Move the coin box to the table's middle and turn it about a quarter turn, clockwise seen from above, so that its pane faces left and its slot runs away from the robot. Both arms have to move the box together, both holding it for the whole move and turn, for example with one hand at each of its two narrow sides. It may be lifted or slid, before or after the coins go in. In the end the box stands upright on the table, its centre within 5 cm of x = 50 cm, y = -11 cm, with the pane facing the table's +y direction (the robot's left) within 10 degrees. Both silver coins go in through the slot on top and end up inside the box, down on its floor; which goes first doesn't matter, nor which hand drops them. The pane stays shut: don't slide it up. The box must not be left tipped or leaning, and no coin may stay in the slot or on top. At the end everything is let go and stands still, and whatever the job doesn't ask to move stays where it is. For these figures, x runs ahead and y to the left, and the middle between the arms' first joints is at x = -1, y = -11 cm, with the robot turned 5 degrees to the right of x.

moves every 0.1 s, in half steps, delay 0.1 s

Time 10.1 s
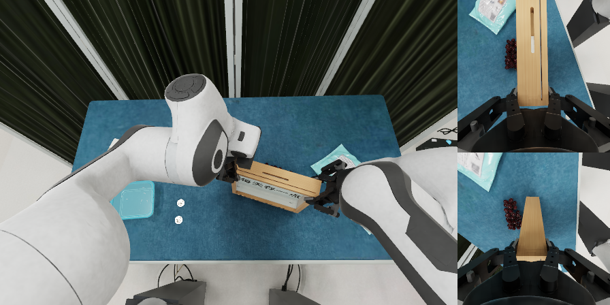C567 R541660290457588518463501407043e559552173 L497660308525597492462502408043e439550213

R429488491500568502490 L485492589496568502490
R426488494500568502490 L489492587496566502490
R422488498500566504490 L491492586496566504490
R417488502502566504490 L493494584496566504490
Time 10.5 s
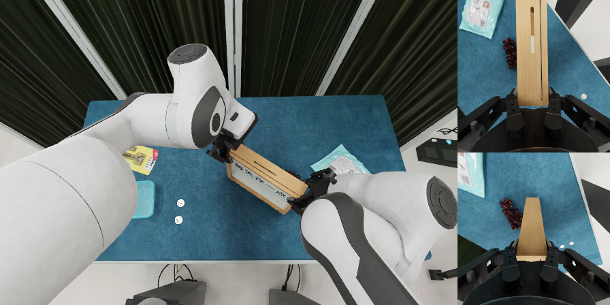C567 R532660289466589529437501422043e555554166 L495660320521597486436502423043e441553226

R415488507501566506490 L494494582496564504490
R412486511501566506490 L496496580494564503490
R410486517501564506490e441508492 L498496576494564503490
R409486523503564506490e428510501 L500496576494562503490
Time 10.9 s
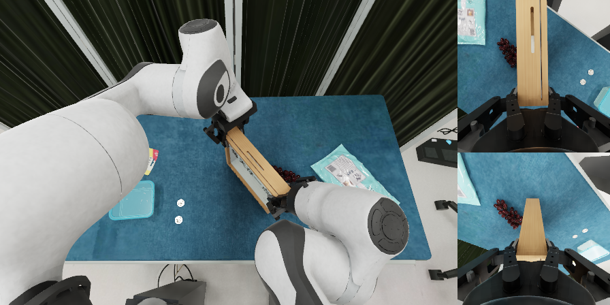C567 R520661290476589538416501445043e549556164 L494659330515597480416502446043e443557237

R410486533504562504490 L502498579496562504490
R409486541504562504490 L504498579496560504490
R411486547504560504490 L504498577496558504490
R417486548502554504490 L503498571494552503490
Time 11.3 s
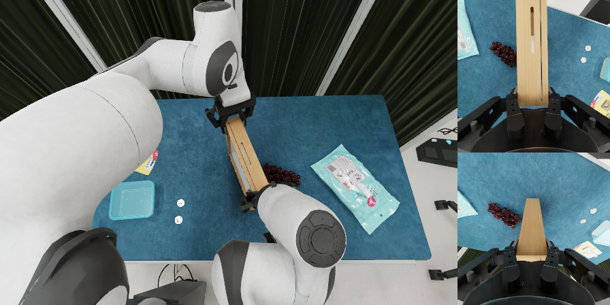C567 R508661292488589544404501472043e537558164 L495659338508597477404502473043e445562247

R433484543502544502490 L502498559494542503490
R444492536502534502490 L501506546494534503490
R455498530502528502490 L500512536496528504490
R459502524502524502490 L499516530496524504490
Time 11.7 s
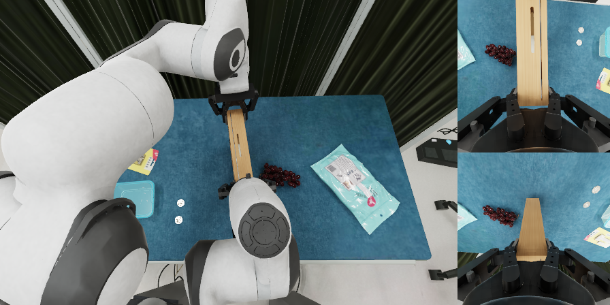C567 R500662297497589546400501491043e527560167 L495660345504597476400502491043e446567254

R466500521502520502490 L498514524495518506490
R474500515502514502490 L496514520495514506490
R480500514502510502490 L494514516496508504490
R485502511502506502490 L495514514496506504490
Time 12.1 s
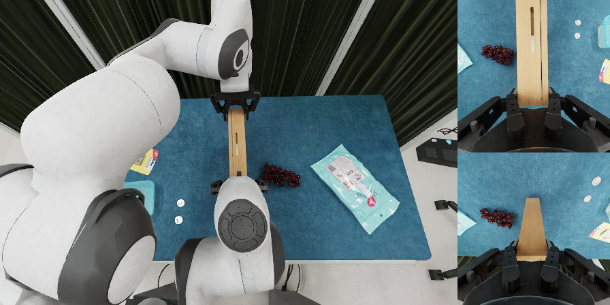C567 R497664299500589546400501497043e522561169 L496663346502597475400502498043e447569256

R485498511e485506505 L493510513498504504490
R487496511e488506501 L493506513498504504490
R487494511 L493504513
R489492509 L493500511
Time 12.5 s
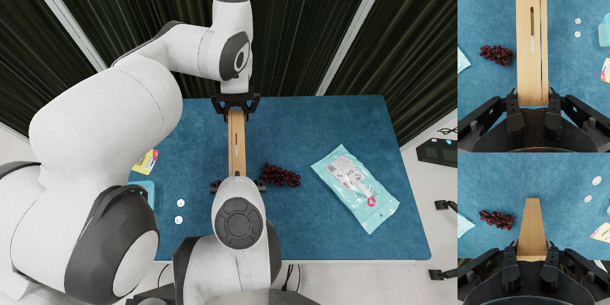C567 R497666299500589545400501499043e521562170 L496665346502597474400502499043e447570257

R491490509 L495500512
R491490507 L495500512
R491492507 L495500512
R491492507 L495500512
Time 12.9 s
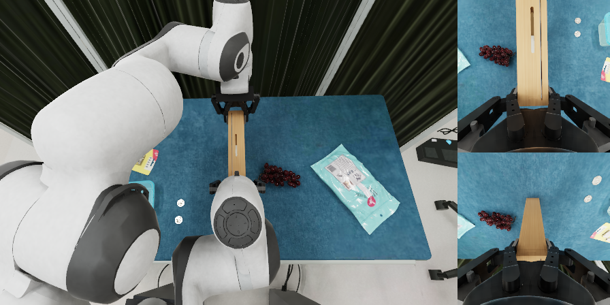C567 R496666299500589545400501499043e520562171 L496666346502597474400502500043e448571258

R491492509 L495500512
R493492509 L495500512
R491494507e490506495 L495502510
R491494505e490506495 L493502509
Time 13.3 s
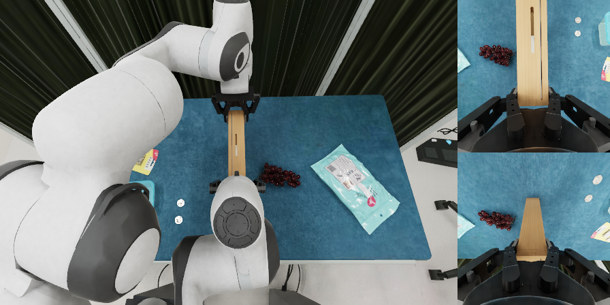C567 R496666299500589546400501499043e520562171 L496666347502597474400502500043e448571258

R491496505 L493504507
R492494503 L493504505
R494494501 L494502503
R494494501 L494502503
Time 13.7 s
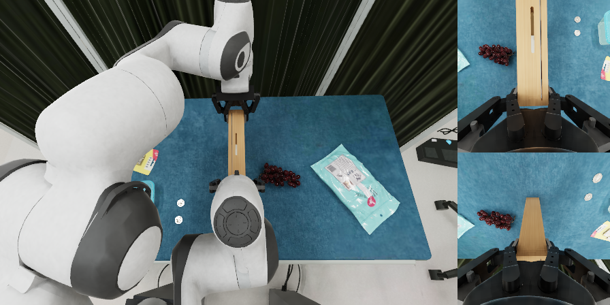C567 R496666300500589546400501500043e519562171 L496666347501597474400501500043e448572259

R494494501 L494502503
R494494501 L494502503
R496494502 L496502504
R498494502 L496502504
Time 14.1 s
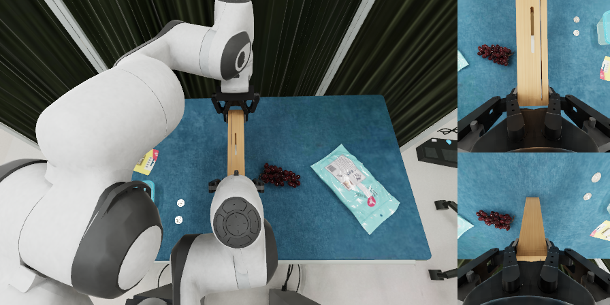C567 R496666300500589546400500500043e519562171 L496666347500597474400500500043e448572259

R498494500 L498502504
R498496500
R498496500
hold
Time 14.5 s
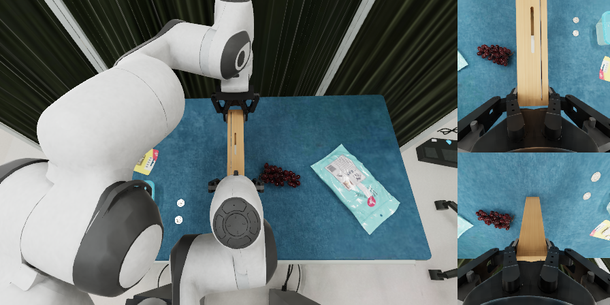C567 R495666300500588547400500500043e519562171 L495666348500596473400500500043e448572259

hold
hold
R500498500500500498540 L500502502502500500540
R500498500500500498540 L500500502502500500540
R500498498500500500540 L500500502502500500540
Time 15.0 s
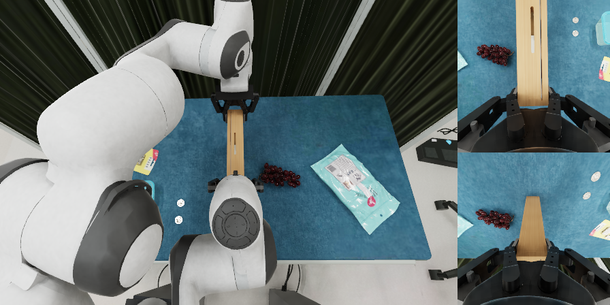C567 R495665300500588547400500499050e519563170 L495666348500596474400500500051e448572259

R502502496498500500534 L504500498500500500534
R505498492496502502526 L506488497500500500525
R507490491496502502517 L506474497500500500515
R507460487496502502508 L504440498500500500506
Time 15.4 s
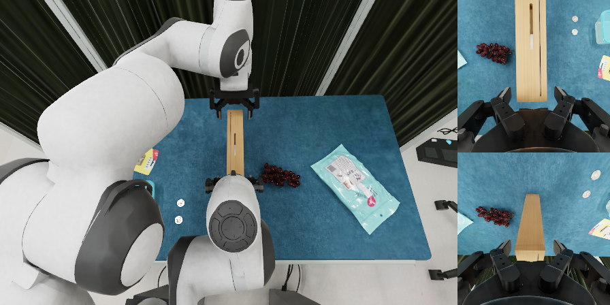C567 R495664300500587548400501499085e519564168 L495665349500597475400500500085e448572259

R506432481 L500408500
R515412475 L486396482498494502500
R525404472494502499500 L473392467498490502500
R551426473490502497500 L454422437500482504500
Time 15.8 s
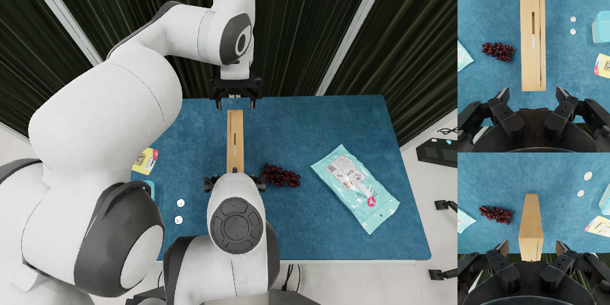C567 R495653298498588547400498499085e521566161 L495654351500597477400500500085e448570257

R575450474486502497500 L441450413500476504500
R589474477484502496500 L432476397498472502500
R603492476482502496500 L429498386500470502460
R609504473480500496500 L431512384502468500460
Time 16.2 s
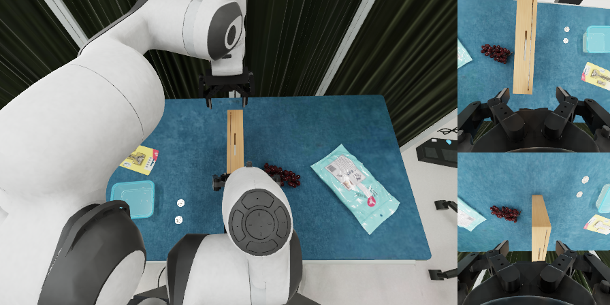C567 R504645295499590543400499499085e523568154 L487648345499598478401497490081e445564249

R612510471478500496500 L432520380506466499460
R612510469478500498500 L438536383506464499462
R610510469478500498500 L441550387508464499472
R610508471478500498500 L445562392508464499482
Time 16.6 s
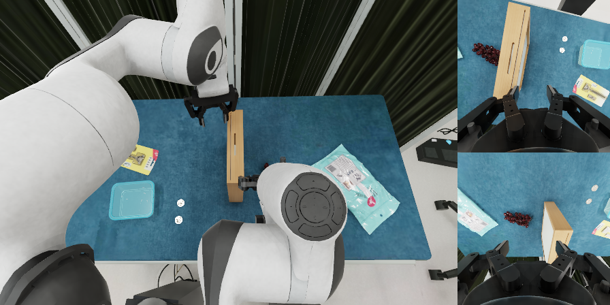C567 R519644293498593536400499499085e525568153 L478652334500598481403496476042e441557238

R583510476482502496500 L461548412506472499492
R583510478484502496500 L462552416506470499500
R585510479482502496500 L464554420506468499500
R595508476480502496500 L460564419506466499500
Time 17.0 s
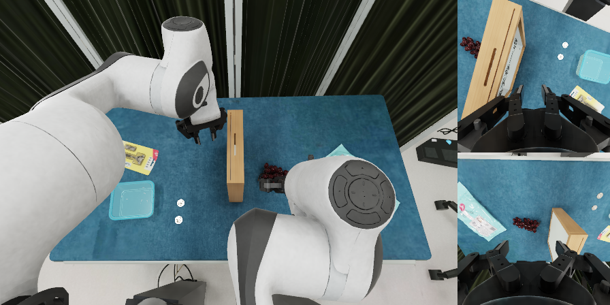C567 R529644290498595530400499498085e527567153 L473661326501599484407495465033e439554230

R584508481484502496500 L465552428506472499500
R570510483486502497500 L461556426506470499500
R558512486488502497500 L462556424508468499500
R552512483486502497500 L458564419508466499500
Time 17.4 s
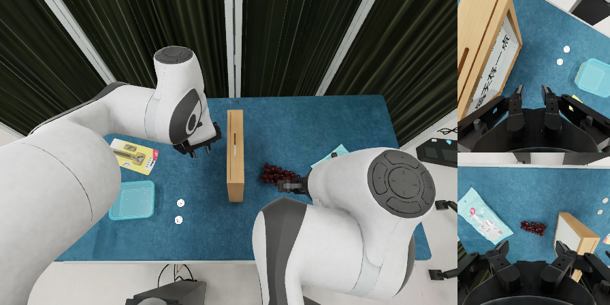C567 R537643289498597526400499498085e526566154 L468670320501599487411495454033e438552226

R546512487488502497500 L463550428506470499500
R537512488490504497500 L461552426506470499500
R529512491490504497500 L459554427506468501500
R523512490492502497500 L456562423508466501500
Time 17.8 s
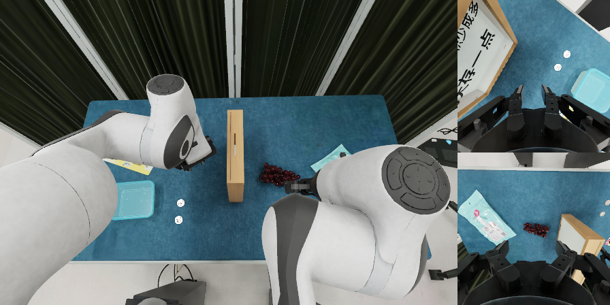C567 R540643288498597524400499499085e526566155 L463679314501600490418496444033e437552224

R523512492492502497500 L463550430506470501500
R523512492492502497500e491496513 L459554429508470501500
R521512494492502497500e491496513 L457556429508468501500
R514510497 L451562425510466501500
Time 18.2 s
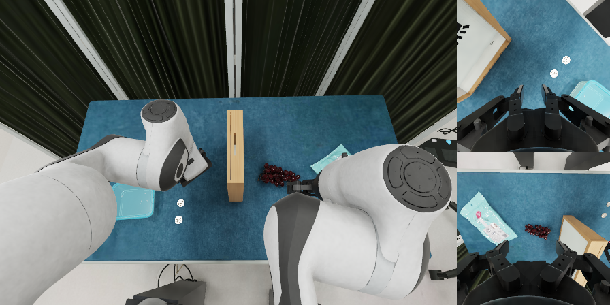C567 R542644287500598522400500499085e526566155 L459688308502600494425497434033e437551223

R506506501 L457550433506472503500
R498504502 L457554433506472503500
R494502503 L460554438506472503500
R494500503 L460556442508472503500
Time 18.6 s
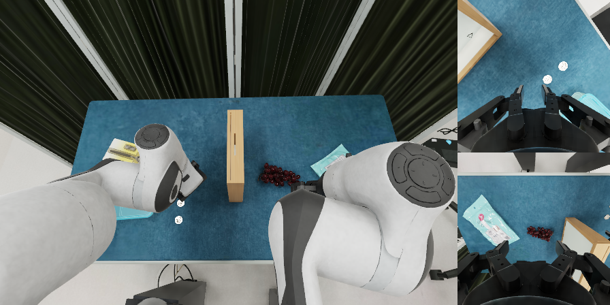C567 R543645286500598520400500500085e525566156 L454696301502600497434499425033e436552223

R496498504 L463552446506476503500
R498496504 L470550455504482502500
R498496504 L475546465502486502500
L481542472500488502500
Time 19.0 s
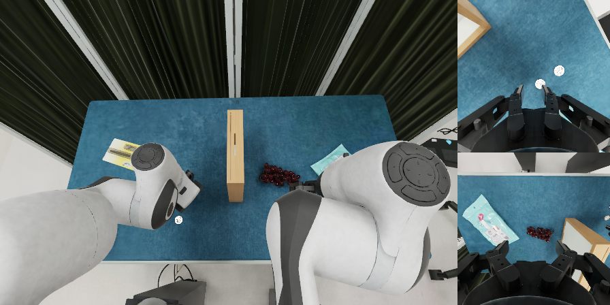C567 R543645287500598520400501499085e525566157 L451703297501600500439501421033e436552226

L482538476500490502500
L484532476500490502500
L486528478500492502500
L488526479500492500500
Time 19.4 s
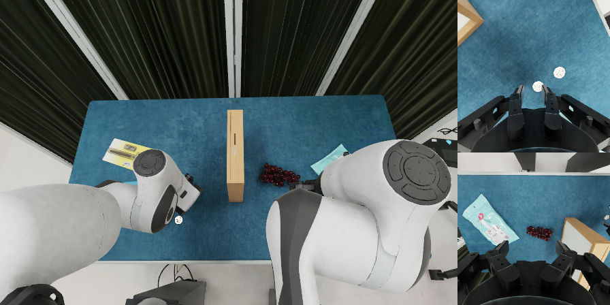C567 R543645287500598520400501499085e525566157 L450707296500600500441500419033e436553230

L488526479500492500500
L488524479500492500500
L488520479500494500500
L490514481500494500500
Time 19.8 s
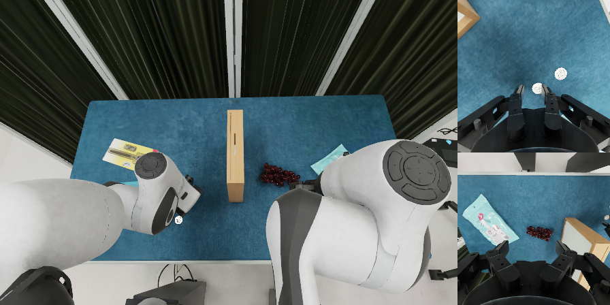C567 R543645287500598520400501499085e525566157 L450710296500600500441500419033e437554233

L490508481500494500500
L490506481500494500500
L490504481500494500500
L490504481498494500500
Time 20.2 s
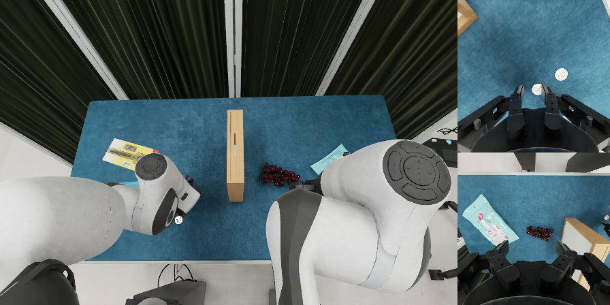C567 R543645287500598520400501499085e525566157 L450711296500600500442501419033e436555234

L492504483
L493502485
L499498492
L504496496
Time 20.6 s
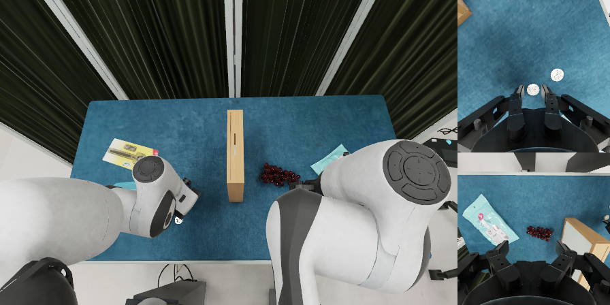C567 R543645287500598520400501499085e525566157 L448712293500600499443500418033e436555234

L504496498
L504494500
L502494502
L500494502
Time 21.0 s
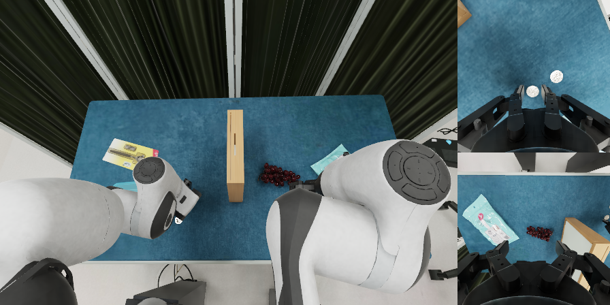C567 R543645287500598520400501499085e525566157 L449712293500600499443500418033e436555234

L498496502
hold
hold
hold
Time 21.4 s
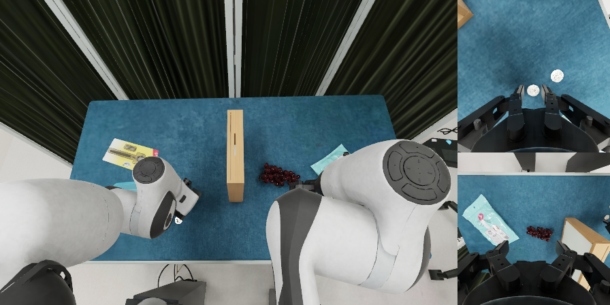C567 R543645287500598520400501499085e525566157 L449711293501600500443500418033e436555234

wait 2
L498504498
L498510498
L498512498
L498514500
L498516502
L498518504
L498518504
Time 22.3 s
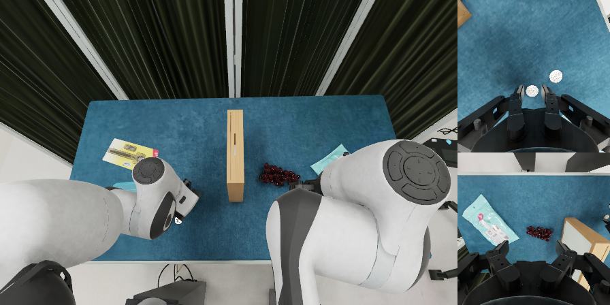C567 R543645287500598520400500499085e525566157 L448711293500600499443500418033e436555234

L500520504
L500520504
L499518506
L499518506
L499516506
L497514506
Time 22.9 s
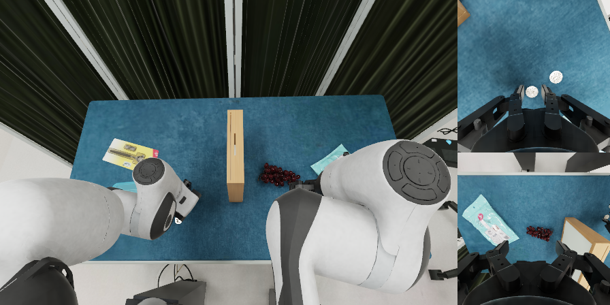C567 R543645287500598520400500499085e525566157 L448712293501600500444500417033e436555235

L499512506
L501506506
L503502506
L503498506
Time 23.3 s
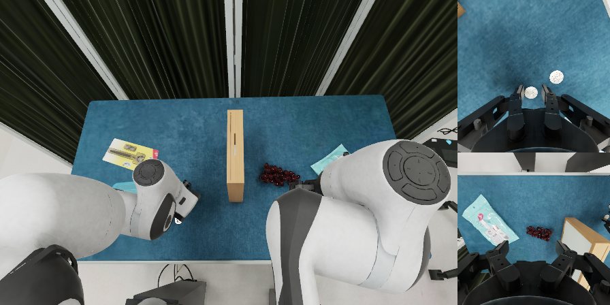C567 R543645287500598520400500499085e525566157 L448714293501600499444500417033e436556237

L503498506
L503498506
L504498504
hold
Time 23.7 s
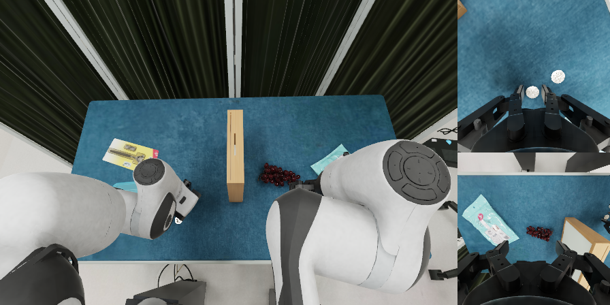C567 R543645287500598520400500499085e525566157 L448714294501600500443500418033e436556237

L498500496
L499500494
L499500494
L499498494
L499498494500500502466
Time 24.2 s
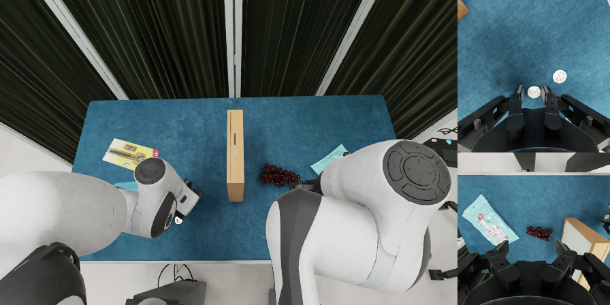C567 R543645287500598520400500499085e525566157 L449714294501600500443500418033e436556237

L499498494500500502466
L500498498500500500470
L502500498500500500477
L500500498500500500477
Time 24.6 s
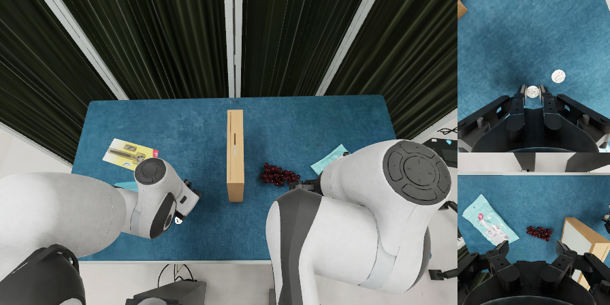C567 R543645287500598520400500499085e525566157 L448714294500600500443500418023e436555235

L500500498500500500477
L500488498
L500476498
L500448498
L500422498
L500426498
L500438496
L497460492
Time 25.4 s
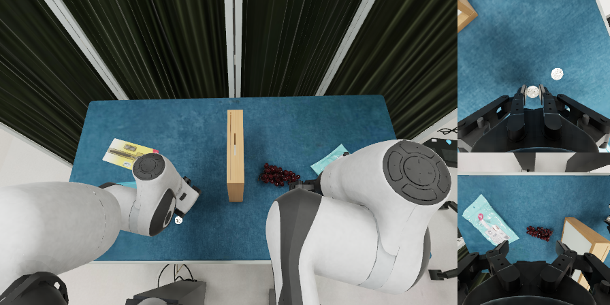C567 R543645287500598520400500499085e525566157 L449707295499600500444500417023e436553230

L497476486
L497486486
L497488488
L497488492
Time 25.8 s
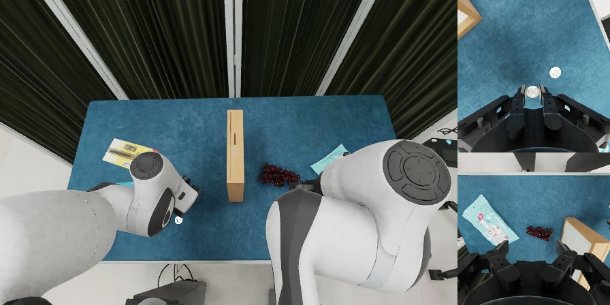C567 R543645287500598520400500499085e525566157 L449705294500600500444500417023e436552226

L496488496
L496492500
L496496502
L498500502
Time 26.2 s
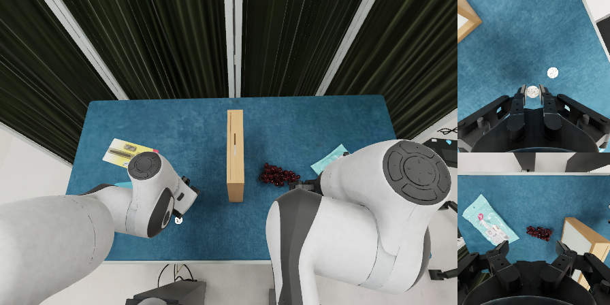C567 R543645287500598520400500499085e525566157 L448703293500600500443500418023e436552224

hold
hold
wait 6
L508496505499498494490
L511488509497496490490
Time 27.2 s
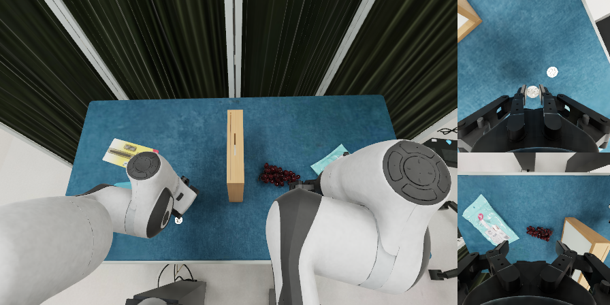C567 R543645287500598520400500499085e525566157 L448703293500600500444500417023e436552224

L524468521493494475490
L533446534489492467490
L544428545488490457490
L547416551489488453490
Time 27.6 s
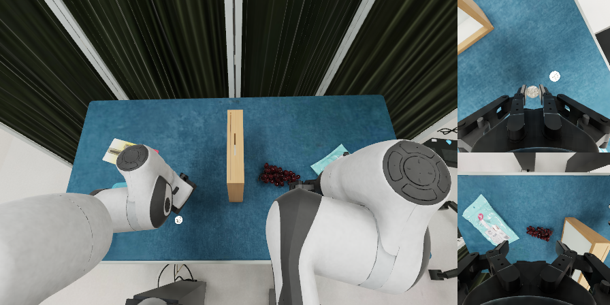C567 R543645287500598520400500499085e525566157 L452699295515599494448503414023e435551223

L547412551487486450490
L543412551487486448490
L541414550487486448490
L537418550487486448490
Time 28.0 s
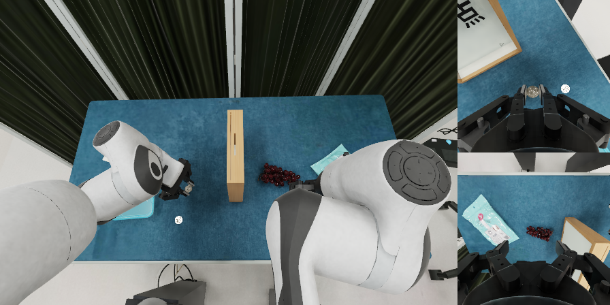C567 R543645287500598520400500499085e525566157 L460687302541591489457509410023e434551221

L535420550485484450490
L533424552485484450490
L533430552485484450490
L533434554483486450490
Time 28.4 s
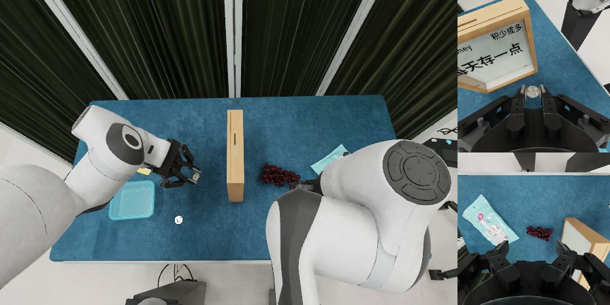C567 R543645287500598520400500499085e525566157 L467673307564576488467513406023e432551222

L530438555483486450490
L530440555483486450490
L530440557483484452490
L529442555481484452490
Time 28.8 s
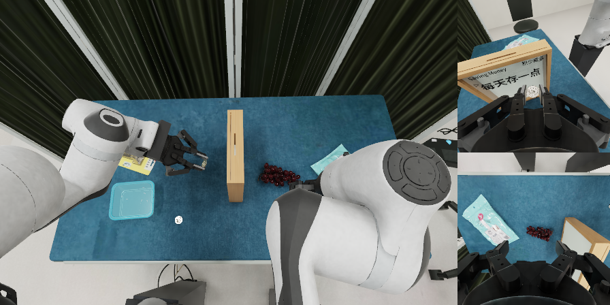C567 R543645287500598520400500499085e525566157 L474661314583555489478513403023e431552227

L529440555481486452490
L529440553481486452490
L531448551479484452490
L535454550479484452490
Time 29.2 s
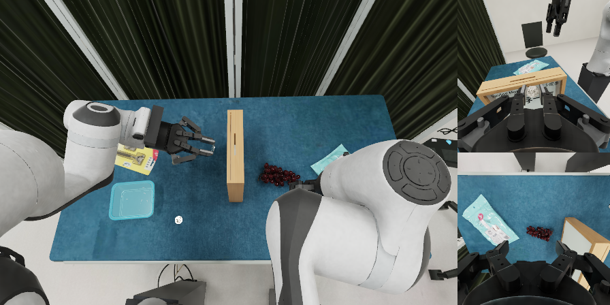C567 R543645287500598520400500499085e525566157 L480650320595531492488511401023e430554233

L538480538480488458490
L539504528481490468490
L536520518484494476490
L533526513488496481490
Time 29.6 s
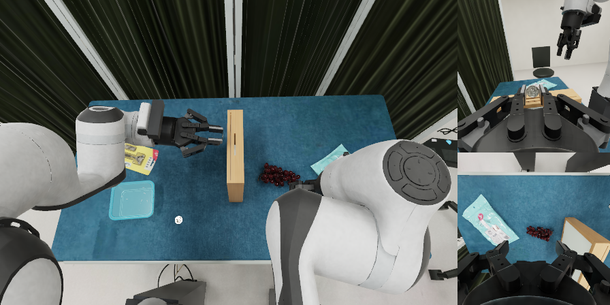C567 R543645287500598520400500499085e525566157 L487645324599511497496505400023e429557239

L527524511489496485490
L521524508493498489490
L516524506493498491490
L516522504495498493490
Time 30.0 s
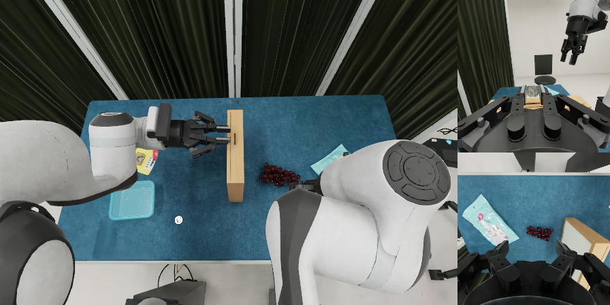C567 R543645287500598520400500499085e525566157 L491647325600503499499503400023e430559243

L516524504495498493490
L516524502494498495490
L512524501
L506522499
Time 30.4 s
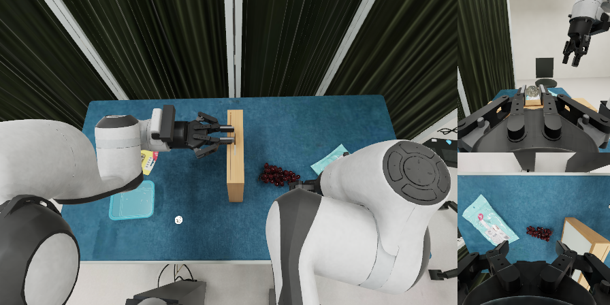C567 R543645287500598520400500499085e525566157 L493648326600500500500501400023e430560244

L502520498
L500518500
L500518500
L500518498
L500516500
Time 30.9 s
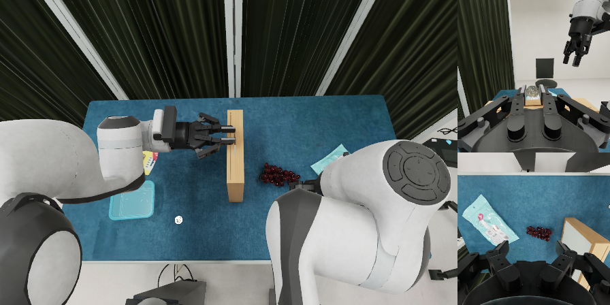C567 R543645287500598520400500499085e525566157 L494648326600500500500501400023e430560245

L500512500
L498508502
L498502502
L498498504
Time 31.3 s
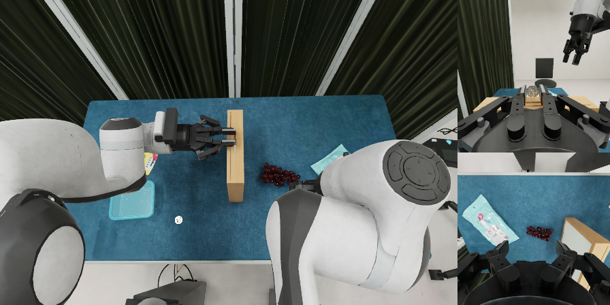C567 R543645287500598520400500499085e525566157 L494650325600500500500499400023e430561246

L498498502
hold
hold
hold
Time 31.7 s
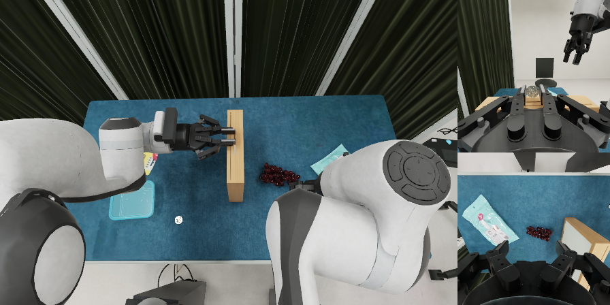C567 R543645287500598520400500499085e525566157 L494650326600500500500500400023e430561246

hold
L500504500
L500510500
L500512500
L500514500
L500516500
L500516500
L500514500
